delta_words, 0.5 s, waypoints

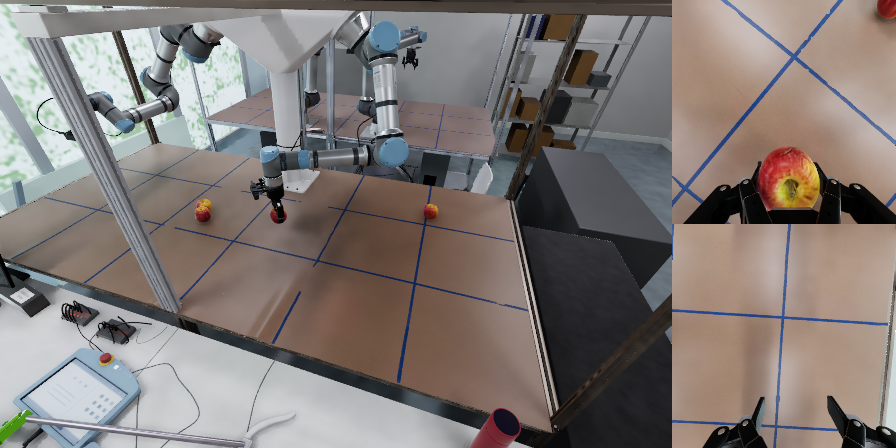R -1192 690 1473, -4 100 2, -97 -5 22, 87. L -252 809 1138, 1 100 0, -37 0 93, 74. Camera 899, 0 60 80, 100 -1 0

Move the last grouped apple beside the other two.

R open 1 L left 221 down 45 away 84 tipaway 0 close 22
